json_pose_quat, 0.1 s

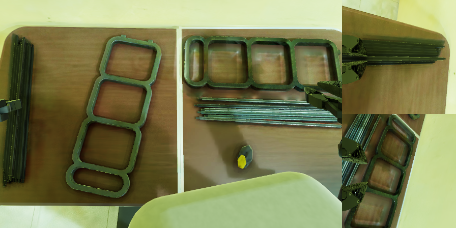R 450 -309 181, 64 31 -71, 43 -90 -1, 36. L 397 547 49, 49 6 -87, 14 -99 1, 7. Camera 152 49 846, 29 2 -96, 7 -100 0
{"right": {"position": [0.450, -0.309, 0.181], "rotation": [0.086, -0.902, -0.201, -0.373], "gripper": 0.036}, "left": {"position": [0.397, 0.547, 0.049], "rotation": [0.013, -0.965, -0.070, -0.253], "gripper": 0.007}}

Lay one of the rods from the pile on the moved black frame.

{"right": {"rotation": [0.086, -0.902, -0.200, -0.373]}, "left": {"position": [0.401, 0.551, 0.063], "rotation": [0.018, -0.963, -0.069, -0.259], "gripper": 0.000}}
